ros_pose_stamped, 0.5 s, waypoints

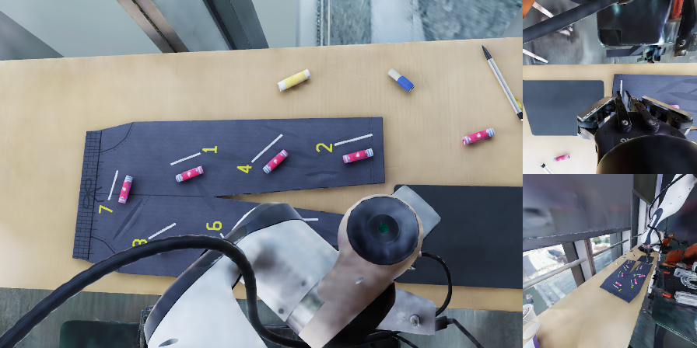R 457 -222 26, -9 0 -100, -1 100 0, 11. Camera 454 -191 850, 17 18 -97, 5 -98 -17
pose: {position: {x: 0.4572, y: -0.2222, z: 0.0262}, orientation: {x: 0.004, y: -0.999, z: -0.001, w: 0.043}}
gripper: {position: 0.0108}

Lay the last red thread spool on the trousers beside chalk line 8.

pose: {position: {x: 0.5064, y: -0.2625, z: 0.0578}, orientation: {x: -0.135, y: -0.990, z: 0.005, w: 0.038}}
gripper: {position: 0.0361}
